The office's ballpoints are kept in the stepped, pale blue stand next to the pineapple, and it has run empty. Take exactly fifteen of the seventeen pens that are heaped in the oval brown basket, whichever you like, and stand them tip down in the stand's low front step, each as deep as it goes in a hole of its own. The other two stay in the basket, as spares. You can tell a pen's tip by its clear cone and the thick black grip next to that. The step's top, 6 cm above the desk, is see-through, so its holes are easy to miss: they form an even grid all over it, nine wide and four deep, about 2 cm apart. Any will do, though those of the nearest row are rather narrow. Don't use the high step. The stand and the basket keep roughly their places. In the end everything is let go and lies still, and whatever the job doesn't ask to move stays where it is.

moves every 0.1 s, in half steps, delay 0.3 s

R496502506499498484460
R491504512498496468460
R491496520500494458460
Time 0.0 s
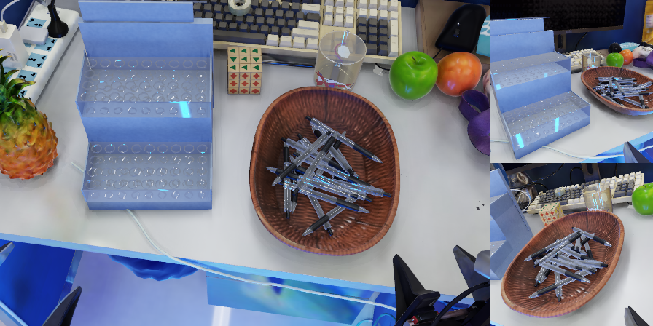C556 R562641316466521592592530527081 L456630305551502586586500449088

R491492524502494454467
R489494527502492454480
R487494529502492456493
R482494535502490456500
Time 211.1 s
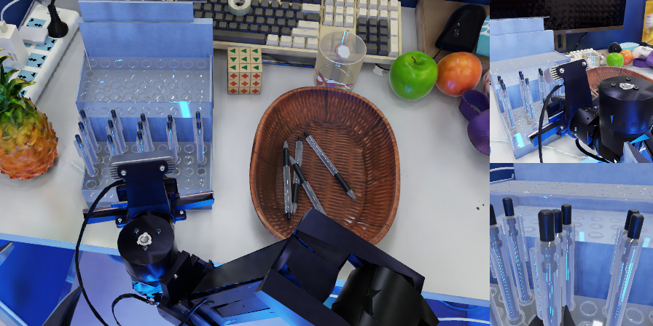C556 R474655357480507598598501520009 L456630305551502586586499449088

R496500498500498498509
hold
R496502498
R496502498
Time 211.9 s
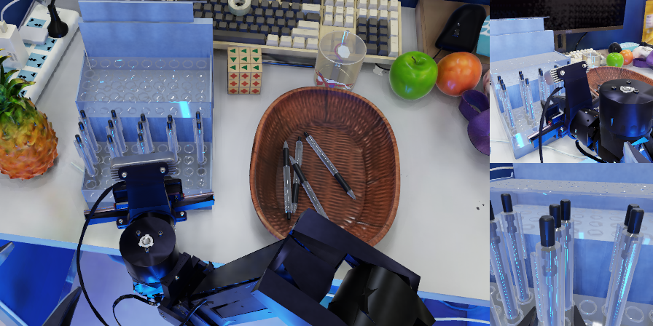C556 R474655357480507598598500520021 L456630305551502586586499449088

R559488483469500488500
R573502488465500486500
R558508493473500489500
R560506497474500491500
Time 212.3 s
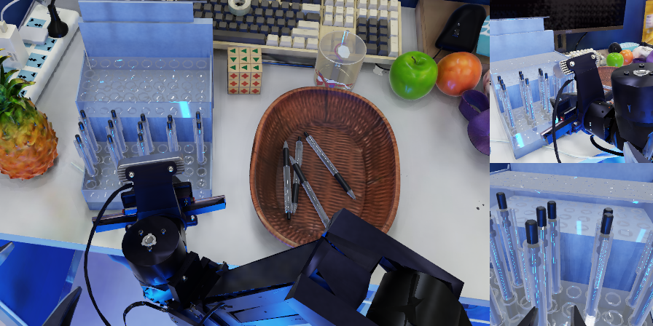C556 R482652352480523595598496522021 L456630305551502586586499449088

R568508497473498489500
R574502502473498489500
R576506506473498489500
R576510506471498488500
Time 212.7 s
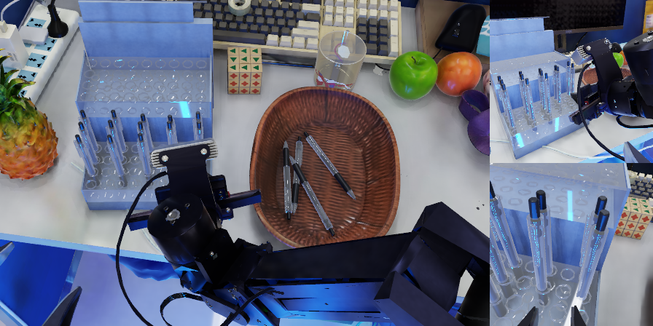C556 R493652352481538591597493523021 L456630305551502586586499449088

R574510506471498488500
R574512508471498488500
R574512510471496488500
R568508511473494489500
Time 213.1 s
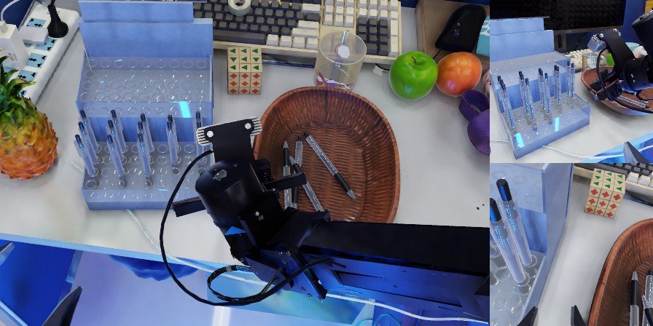C556 R508652354485554582597491524021 L456630305551502586586499449088

R565508513469494488500
R567512515465492486500
R548510506475494489500
R544514504471494488500
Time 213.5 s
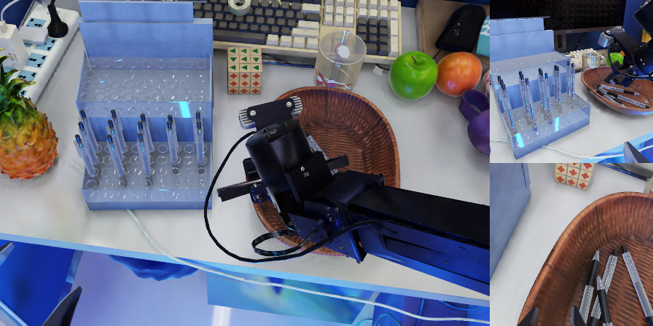C556 R521653358487570571596490528021 L456630305551502586586499449088

R546518508463492486500
R555518513459492484500
R552522507455490484500
R540522502453488486500
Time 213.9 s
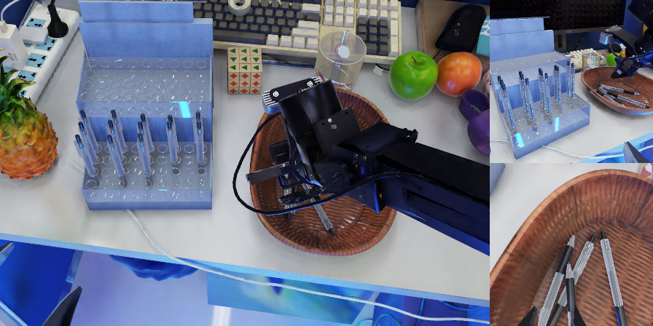C556 R530654362490582556594489533021 L456630305551502586586499449088

R534520500455490488500
R522514491468492490500
R521512489468492490500
R518510497466492492500
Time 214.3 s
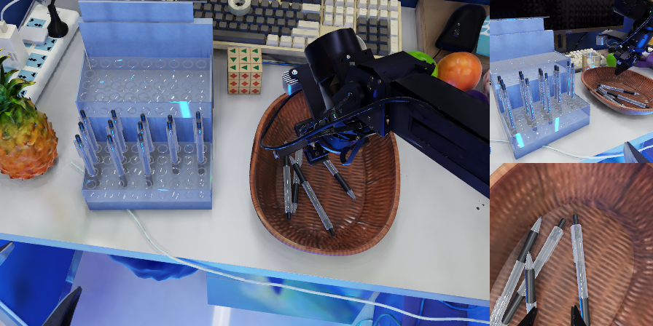C556 R538656366496594533591491540021 L456630305551502586586499449088

R516512493470494492500
R519512487470494492500
R514506491468494492500
R514508491468494492500
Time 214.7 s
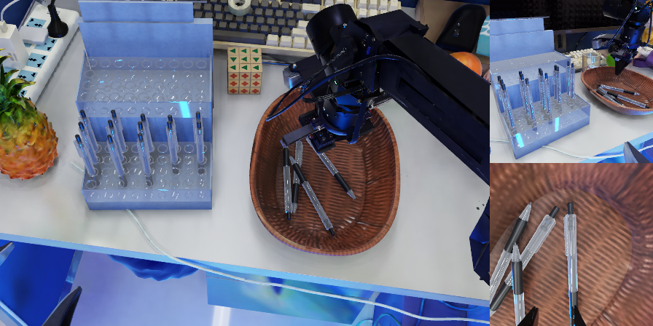C556 R541658367499599516589494544021 L456630305551502586586499449088

R517510487470494494500
R517508489474496495500
R513504489482498497500
R509504484488498497500
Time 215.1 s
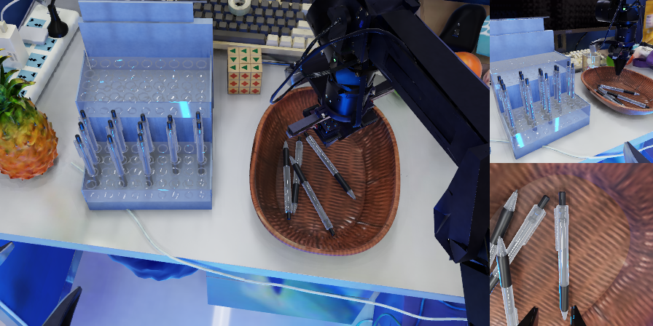C556 R543659369503600500587498549021 L456630305551502586586499449088

R503500486492498500500
R503500490
R503502490
R503502490
